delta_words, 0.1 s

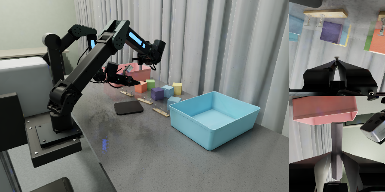R -24 235 1108, -44 24 86, -90 -10 -43, 20. L -39 368 1075, 93 28 25, -32 23 92, 5. Camera 470, 0 39 92, 100 1 0

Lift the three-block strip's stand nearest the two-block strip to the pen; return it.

R right 0 close 20 L right 10 up 37 away 9 cw 1 tipright 1 close 5
